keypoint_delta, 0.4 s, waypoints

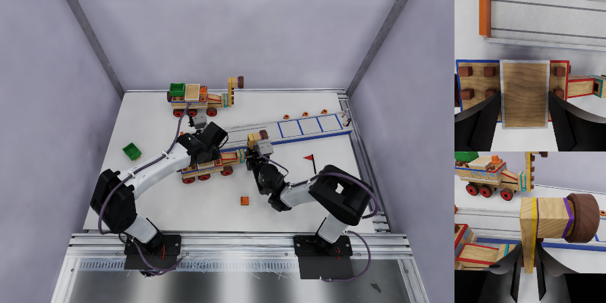R 74 816 500, -23 1 97, 97 1 23, 16. L -106 817 474, -13 77 63, 97 -2 23, 63. Camera 960, -2 86 51, 100 2 0

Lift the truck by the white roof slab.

R493500498515501504484501497 L503500500465501491545500512
